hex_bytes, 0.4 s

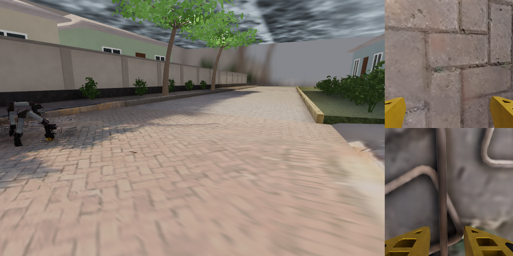R -1831 739 2602, 1 98 20, 100 1 -8, 25. L -2301 541 3094, 48 87 -15, 33 -34 -88, 71. Camera 759, 0 22 98, 100 0 0

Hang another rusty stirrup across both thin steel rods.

8017FF80780680C7F7B868008008008008008003C7
